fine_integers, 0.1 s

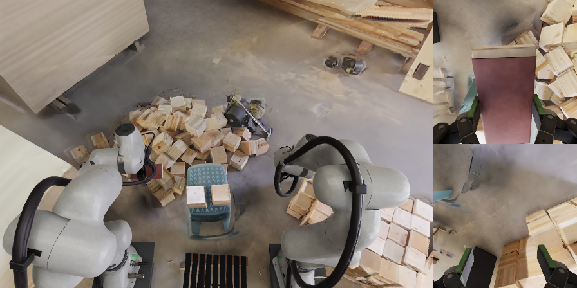R 374 -384 57, -8 12 -99, 51 -85 -15, 90. L 356 298 163, 0 0 -100, 99 11 0, 71. Camera -180 -15 1244, 54 -1 -84, 0 -100 2
37374,-38367,5691,-28916,-7982,688,9020,35640,29797,16338,-20945,-23415,-31,7140

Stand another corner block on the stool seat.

38967,-43339,4572,-28317,-9045,966,9075,35649,29790,16357,-20948,-23410,-26,3090
